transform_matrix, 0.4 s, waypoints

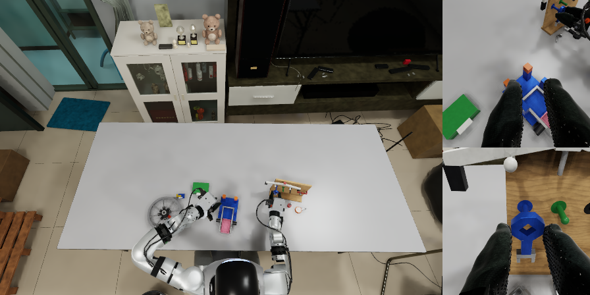R 376 -239 82, 96 -21 -18, -22 -98 0, 25. L 299 52 223, 52 -67 -53, -79 -61 0, 18. Camera 28 42 1169, 49 -1 -87, -1 -100 0
right matrix: 0.175 -0.217 0.961 0.376 -0.040 -0.976 -0.213 -0.239 0.984 -0.001 -0.179 0.082; gripper: 0.025
left matrix: 0.321 -0.789 0.524 0.299 -0.418 -0.614 -0.669 0.052 0.850 -0.004 -0.527 0.223; gripper: 0.018

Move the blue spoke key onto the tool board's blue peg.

right matrix: 0.174 -0.220 0.960 0.378 -0.079 -0.975 -0.209 -0.242 0.982 -0.040 -0.187 0.080; gripper: 0.000
left matrix: 0.319 -0.790 0.523 0.299 -0.418 -0.613 -0.671 0.052 0.851 -0.005 -0.526 0.223
